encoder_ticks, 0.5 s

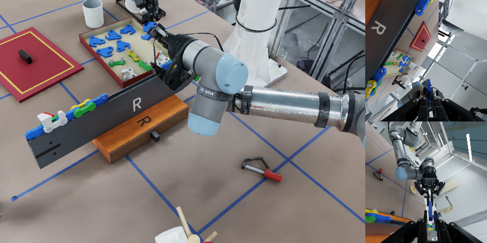R joints 20 -76 112 -13 70 -37, 412 -69 342, 61 77 -21, 56 -22 80, 20. L joints -40 -131 -79 -193 -124 -148, 433 -17 341, -6 -98 -21, 55 -21 81, 8. Camera 936 621 904, -47 -46 -75, -75 66 7
2270,1189,3325,1902,2841,1632,20,1591,563,1150,-144,635,367,8

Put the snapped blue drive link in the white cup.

2274,1191,3324,1898,2846,1639,0,1591,563,1150,-144,635,367,0
